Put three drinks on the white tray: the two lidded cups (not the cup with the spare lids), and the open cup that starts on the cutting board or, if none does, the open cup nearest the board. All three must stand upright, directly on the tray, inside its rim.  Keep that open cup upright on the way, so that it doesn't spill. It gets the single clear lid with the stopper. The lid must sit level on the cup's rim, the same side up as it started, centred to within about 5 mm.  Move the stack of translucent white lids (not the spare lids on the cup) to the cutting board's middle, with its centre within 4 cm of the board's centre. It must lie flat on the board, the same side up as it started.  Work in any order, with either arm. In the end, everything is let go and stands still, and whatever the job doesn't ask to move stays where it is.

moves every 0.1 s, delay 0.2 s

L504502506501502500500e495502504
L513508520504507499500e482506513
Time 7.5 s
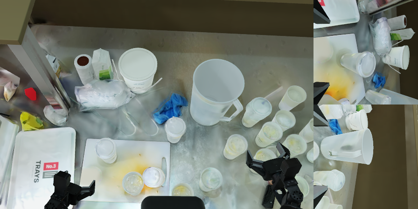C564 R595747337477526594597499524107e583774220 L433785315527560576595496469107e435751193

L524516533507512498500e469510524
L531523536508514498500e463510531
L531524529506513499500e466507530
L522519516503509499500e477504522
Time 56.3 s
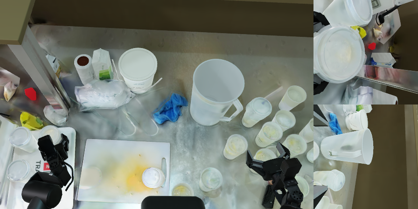C564 R595747337477526594597499524107e583774220 L392797354461550577590501544076e399752229

L500504500
L500503500
L500504500
L501505500
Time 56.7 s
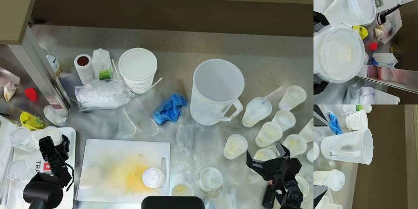C564 R595747337477526594597499524107e583774220 L392799354461550577590501544076e399753229

L501503500
L501502500
L501502500
L501502499
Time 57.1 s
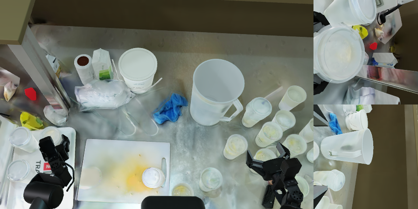C564 R595747337477526594597499524107e583774220 L392800355461550578590500544076e400753229

L501502499
L501502499
L501502499
L501502499
L501502499
L501502499
L501502499
hold
L500501499500501499532
L500501500500501499532
L499501499500500500528
L499500500500499500511
hold
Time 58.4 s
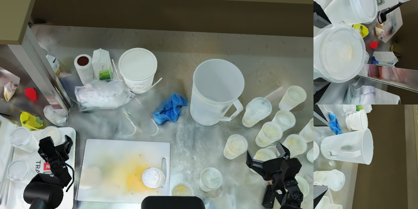C564 R595747337477526594597499524107e583774220 L393800354463550578590500543101e400753229

hold
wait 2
L503495493
L506489487
L514478478499503500500
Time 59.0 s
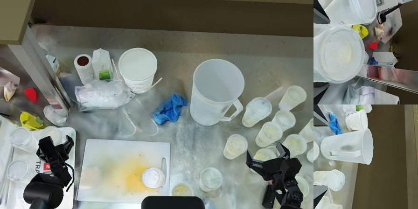C564 R595747337477526594597499524107e583774220 L393800354462550578590499544107e400752227

L520471472499505500500
L521472475499507501500
L520478480499507500500
L511488489499504500500
